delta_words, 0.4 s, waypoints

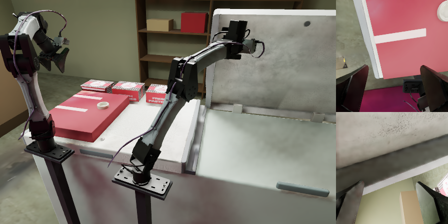R 267 190 1058, 16 8 98, -2 100 -8, 85. L -564 321 1034, 19 89 42, 92 -1 -39, 86. Camera 603, 0 48 88, 100 -1 0

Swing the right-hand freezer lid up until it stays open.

R right 21 down 26 away 68 tipaway 9 cw 11 tipleft 3 open 2 L right 0 tipaway 0 open 1
